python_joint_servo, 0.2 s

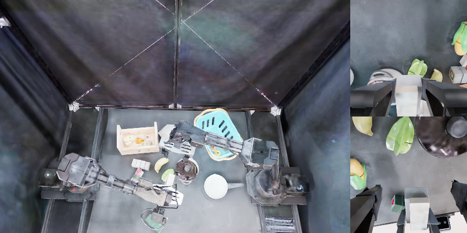R joints -16 21 -25 12 92 91, 73 -1 200, -21 5 -98, -27 -96 1, 62. L joints -15 18 -5 15 78 86, -51 29 142, 26 -5 -96, 26 97 2, 33. Camera -222 9 1248, 43 -1 -90, 2 -100 2
right.servo_j([-0.273, 0.373, -0.431, 0.204, 1.612, 1.583])
right.gripper.move(0.062)
left.servo_j([-0.258, 0.305, -0.088, 0.266, 1.366, 1.509])
left.gripper.move(0.033)

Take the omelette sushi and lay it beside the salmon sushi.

right.servo_j([-0.275, 0.377, -0.441, 0.204, 1.616, 1.577])
right.gripper.move(0.063)
left.gripper.move(0.000)
